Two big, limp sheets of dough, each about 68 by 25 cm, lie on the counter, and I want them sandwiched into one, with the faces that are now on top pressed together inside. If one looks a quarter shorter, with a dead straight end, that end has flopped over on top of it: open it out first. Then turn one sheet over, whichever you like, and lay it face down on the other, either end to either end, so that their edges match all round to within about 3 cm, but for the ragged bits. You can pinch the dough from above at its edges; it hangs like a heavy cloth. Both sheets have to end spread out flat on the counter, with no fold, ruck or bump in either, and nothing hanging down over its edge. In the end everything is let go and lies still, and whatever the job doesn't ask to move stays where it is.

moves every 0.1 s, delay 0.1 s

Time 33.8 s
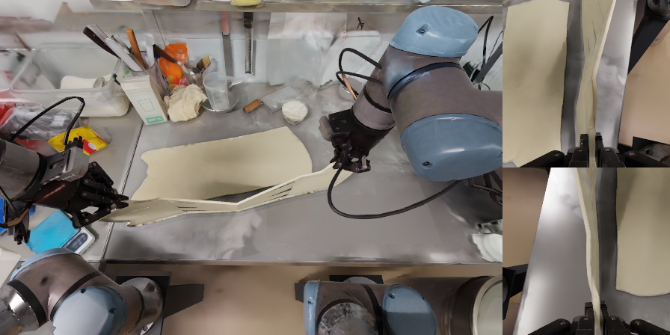C563 R551619312500600499479501598009 L429619286532595507521500402009

R480500501 L483499497
R489500501 L492499498
R495500501 L497499499
R497500501
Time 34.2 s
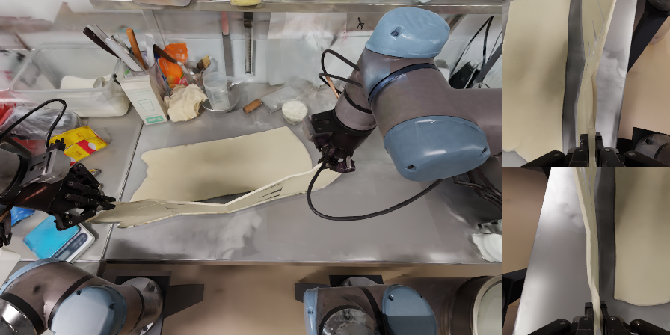C563 R548619312500600499479501598009 L426619286532595507521500402009

hold
hold
hold
hold
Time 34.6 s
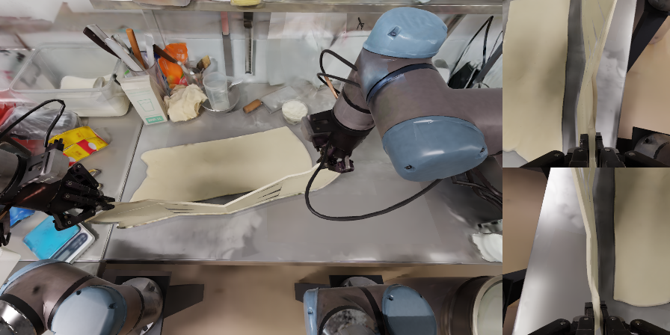C563 R547619312500600500479501598009 L426619286532594507521500402009

hold
hold
hold
hold
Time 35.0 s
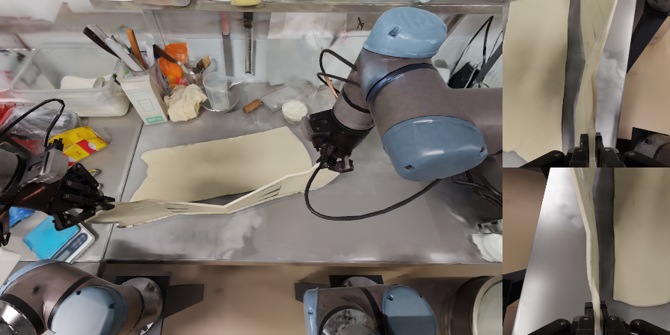C563 R547619312500600500479500598009 L426619286532594507521500402009

hold
hold
hold
hold
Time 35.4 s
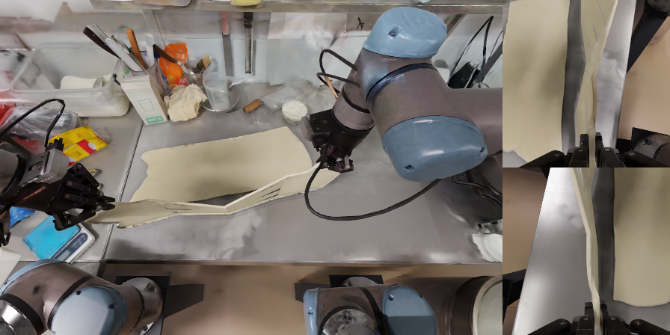C563 R547619312500600500479500598009 L426619286532594507521500402009

R500506504 L498506504501499500491
R499511508 L498511507500498500491
R497520519 L496520518500495500491
R495527529500499500492 L494526527500493500491
R491527545 L491527541500491500491
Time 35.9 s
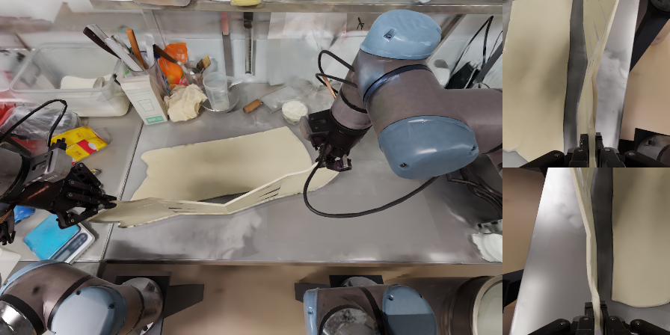C563 R547622315500600500479500598009 L425622288532594508523500403009

R488526557 L489526552500490501491
R486525567 L486525562500489501491
R485523573 L485524568499489502491
R484526575 L484527571499489502491
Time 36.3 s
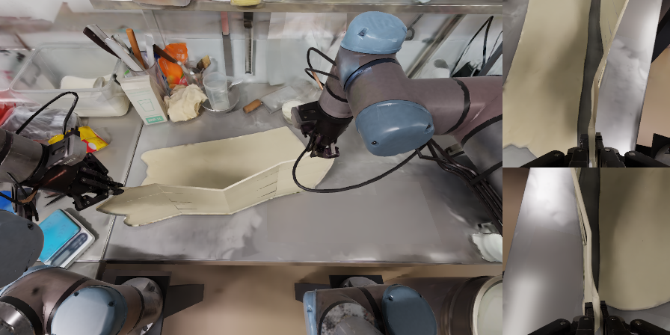C563 R544628329500600500478500598009 L423628301531595510532500405009

R485530574 L484529572499489503491
R485537571 L484536570499489503491
R486543568 L484542568498489503491
R486550564 L485549564498490504491
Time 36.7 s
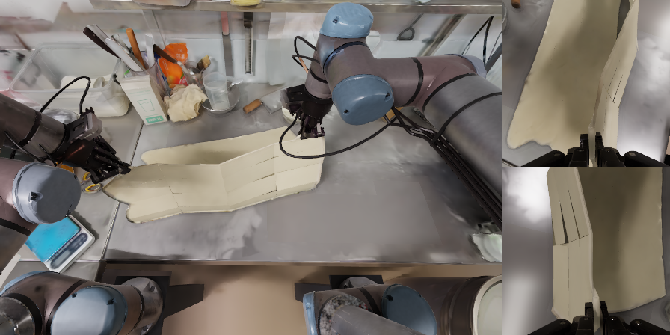C563 R541635347500600500478500598009 L419635318528595512540500408009

R486554561 L486553561498490504491
R487559557 L487558557498491504491
R488562554 L487562553497491505491
R489565551 L488565550497491505491
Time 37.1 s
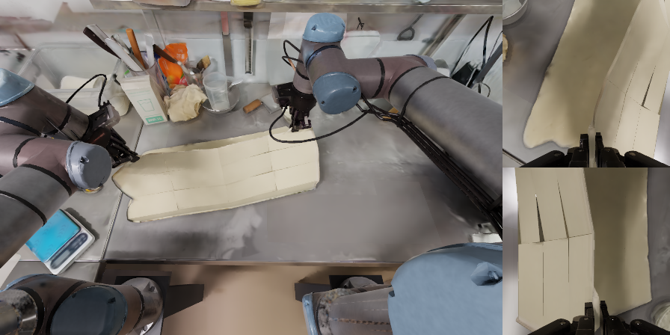C563 R538650363500600500478500598009 L416650335523597513548500412009

R489566549 L488567548497492506491
R490565548502499500492 L488565546496492506491
R490564547503499500492 L489564546496492507491
R490556547505499500492 L489556545495492507491
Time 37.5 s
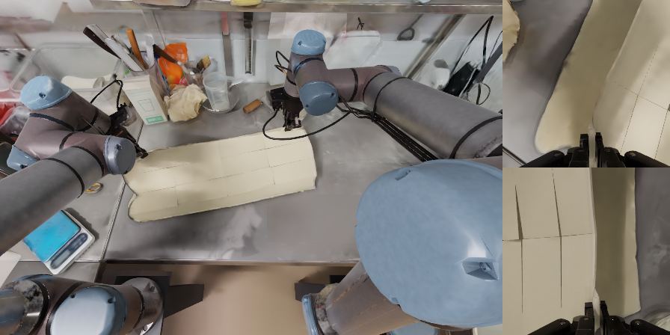C563 R536664373500600500478500598009 L413663345518598511554500416009

R490549547505499500492 L489549546494493508490
R490543542503499500492 L491542542494494508490
R489539538500499500492 L492537540495495507490
R491535531497500500492 L494534533495496507490
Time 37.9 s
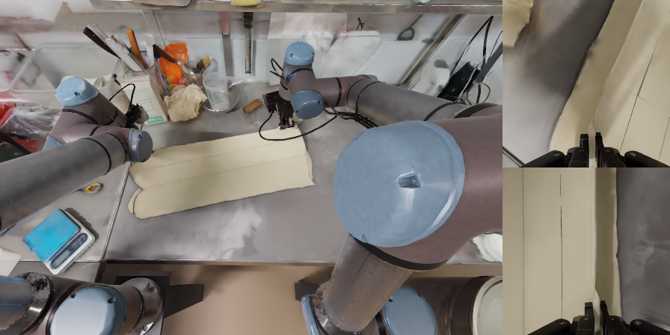C563 R534676386500600504477496597009 L410676356510599507559500419009

R492533526496500500492 L495532527496497506490
R493529519496500500492 L496528521496498505490
R494526514497500500492 L497525516497498505490
R496519509 L498518510497499503490
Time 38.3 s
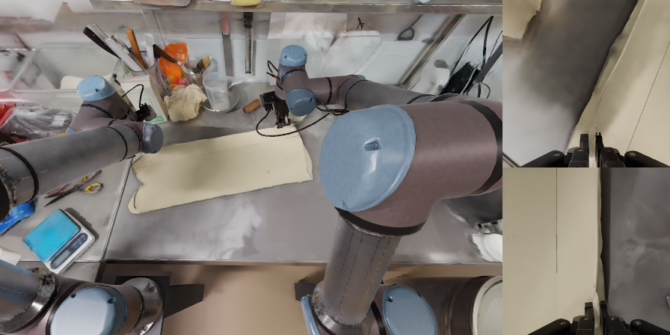C563 R532682391500600501477499597009 L409683361505600504560500420009

R497513505 L499512506
R498508503 L499506504
R498505501 L500503502
R498503501
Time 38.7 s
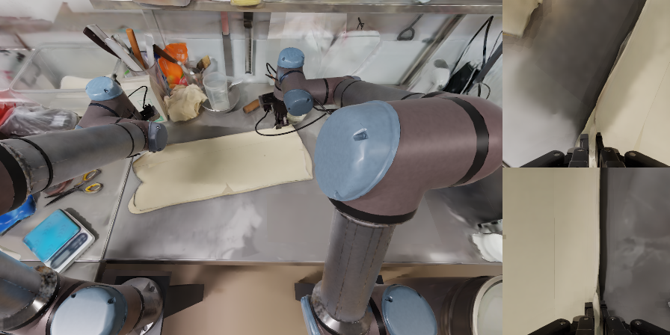C563 R532685392500600500477500597009 L409685363504600502561500421009

R498502500
hold
hold
hold
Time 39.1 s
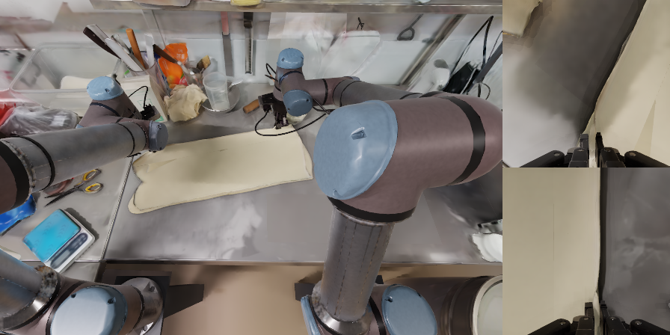C563 R532686392500600500477500597009 L409686363504600502561499421009

hold
R499499499500500500537 L500500500501500500536
R499499499500500500537 L500500500501500500536
R499499499500500500537 L500500500501500500536
R499499499500500500537 L500500500500500500536
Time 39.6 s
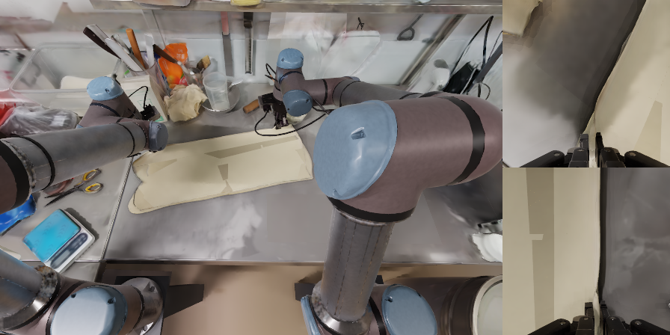C563 R531686392500600500477500597027 L409686363504600503561500421022

R501499500500500500526 L499500499500500500530
R502499500500500500511 L499500499500500500515
hold
hold
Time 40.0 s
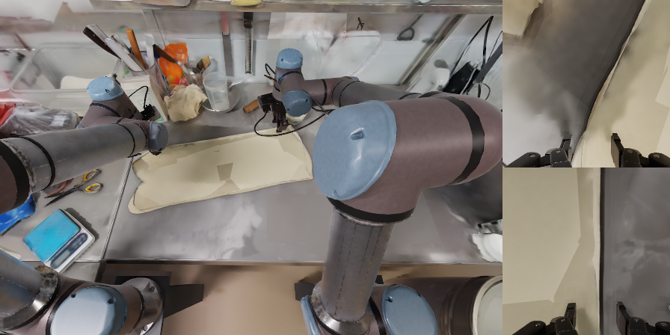C563 R531686392500600500477500597046 L409686363504600503561500421045

hold
hold
hold
hold
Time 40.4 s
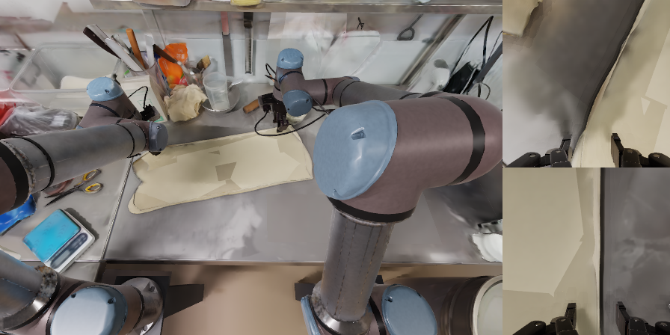C563 R532686392500600500477500597046 L409686363504600503561500421045

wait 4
R499492499503500500500 L501491499500503501500
R500484499507500500500 L501483498500505501500
R502466494515500500500 L501465492499510501500
R504451489522500500500 L501450487499514502500
R507435477519500500500 L502434474499517502500
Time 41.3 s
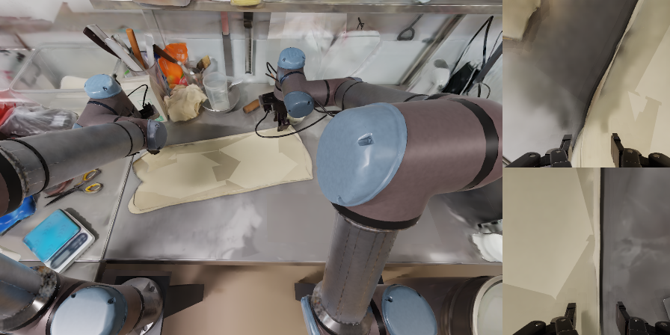C563 R532679391500599510477490597046 L409679361503600502555500417045

R511423467514500500500 L502423464499520502500
R514417456504500500500 L503417453499520502500
R517414448495500500500 L503414446499520502500
R521415442489500500500 L503414439499518502500
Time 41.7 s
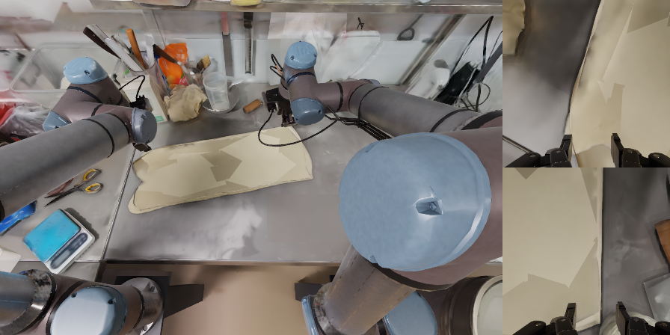C563 R535662383500598517477483596046 L409662353502600501543500410045

R522416438484500500500 L503415435499517502500
R521421440485500500500 L503422436499515502500
R520427441487500500500 L503428438500513501500
R517441451491500500500 L503442449500511501500
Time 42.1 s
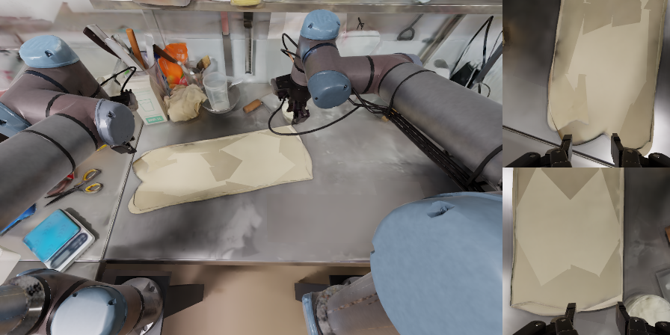C563 R540642369500600505477495597046 L410642338500600500530500405045

R513453461494500500500 L502454458500508501500
R509469474497500500500 L502470472500505501500
R505481485 L501482483500503500500
R503490492 L500490491
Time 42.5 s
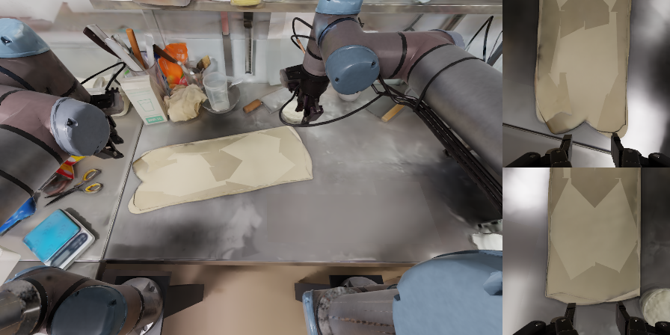C563 R543632359500600500477500597046 L411631328500600500524500403045

R501495497 L500495496
R501497499 L500498498
hold
hold
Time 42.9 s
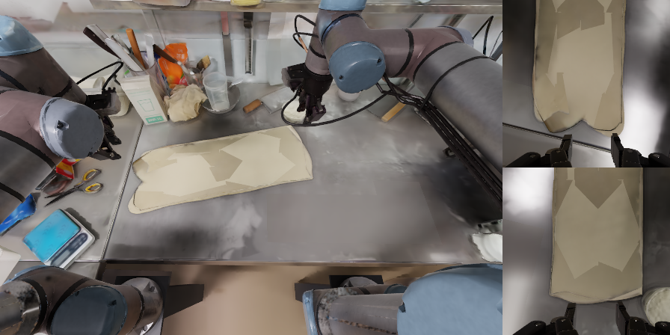C563 R543631359500600500477500597046 L411631328500600500523500403045

hold
hold
hold
hold
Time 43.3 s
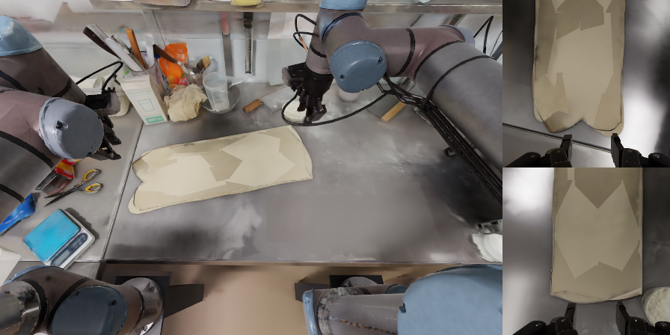C563 R543630359500600500477500597046 L411630328500600500523500403045

hold
hold
hold
hold
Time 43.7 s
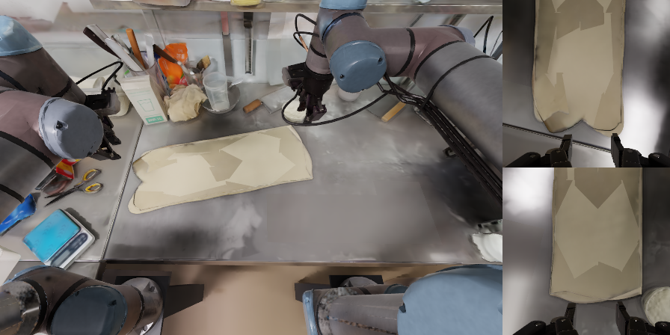C563 R543630359500600500477500597046 L411630328500600500523500403045

hold
hold
hold
hold
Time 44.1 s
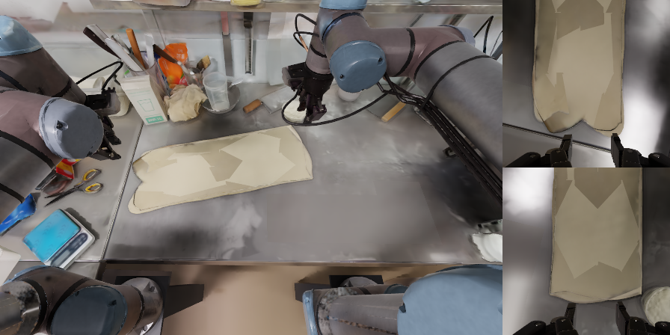C563 R543630359500600500477500597046 L411630328500600500523500403045

done
